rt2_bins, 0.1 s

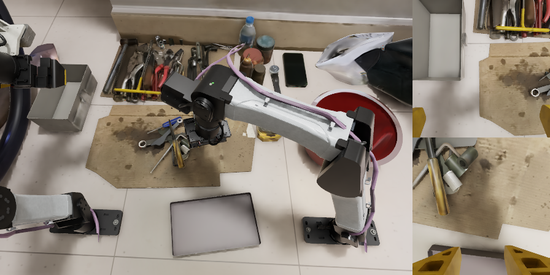R 197 21 158, 10 10 -99, 28 -96 -7, 36. L 273 407 304, 47 -1 -88, 2 -100 2, 94. Camera -83 -6 722, 46 4 -89, 4 -100 -2

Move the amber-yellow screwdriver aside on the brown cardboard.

0 126 137 123 128 130 130 159 128 128 128 128 128 128 0
